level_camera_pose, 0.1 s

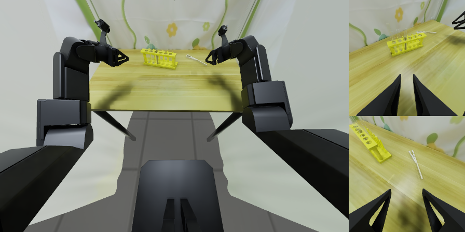R 212 315 554, -43 65 63, 83 0 56, 69. L -238 270 476, 52 53 67, 79 0 -61, 26. Base. Camera 426, 0 87 49, 100 -1 0
R553579389457565563583500556069 L441568369552553567579500439026 B500500500

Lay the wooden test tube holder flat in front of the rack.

R553580388458566562583500556070 L441568369552553567579500439027 B510500500
